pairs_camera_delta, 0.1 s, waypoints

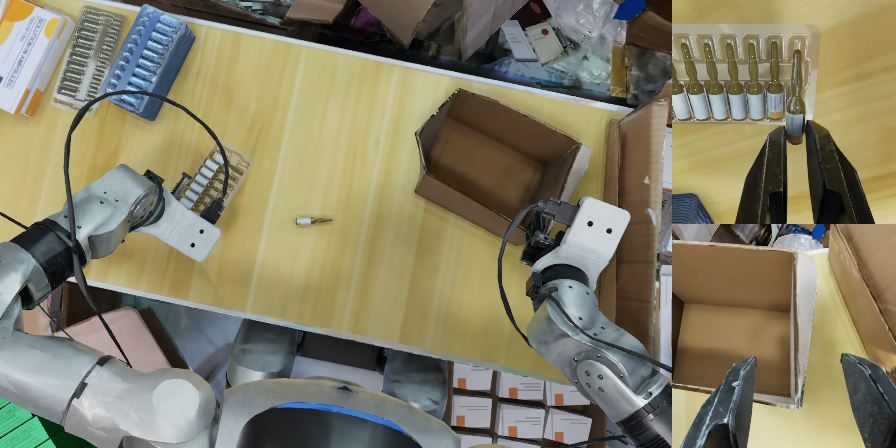R 261 -4 711, 26 -60 76, 93 36 -3, 46. L -226 -13 829, -1 10 100, -54 84 -9, 8. Camera 866, 0 -9 -100

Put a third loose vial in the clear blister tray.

R: position x=+0 y=+0 z=+0 rotation rx=-0.1 ry=+0.1 rz=+0.3 grip=+1 | L: position x=+0 y=+2 z=+12 rotation rx=+0.0 ry=+0.1 rz=+1.4 grip=-7
